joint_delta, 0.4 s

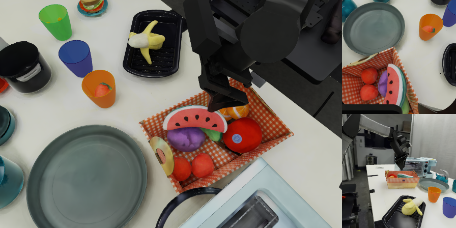R joints 18 121 110 -54 28 48, 477 102 168, 51 -32 -80, -58 -82 -4, 66. Camera 698 233 556, -31 -34 -89, -75 66 1

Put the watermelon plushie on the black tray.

R536621665327563616501
